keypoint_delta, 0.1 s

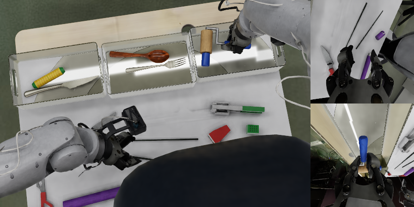R 214 1024 336, -13 99 -1, -6 -1 -100, 18. L -62 1004 27, 55 83 -5, 47 -36 -81, 48. Camera 1117, 0 99 16, 100 0 0

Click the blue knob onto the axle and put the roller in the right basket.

R499528501502501484505501519 L497504485495505498494502509
